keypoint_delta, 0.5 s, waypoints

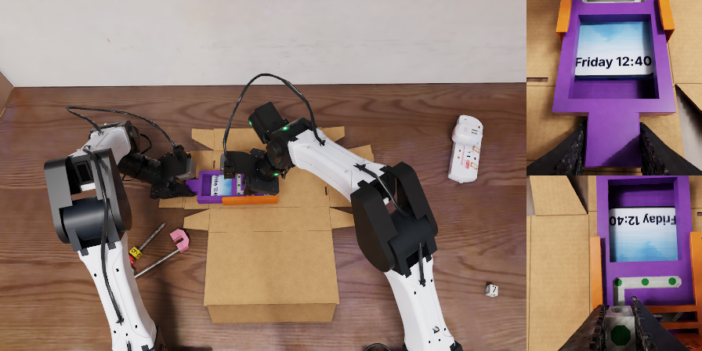R -45 764 404, -48 88 -1, -3 -1 100, 18. L -189 800 425, 70 71 1, 2 0 -100, 34. Camera 818, -1 87 50, 100 1 0

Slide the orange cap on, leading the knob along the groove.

R489499500497498518499498482 L502505496501497531502498463
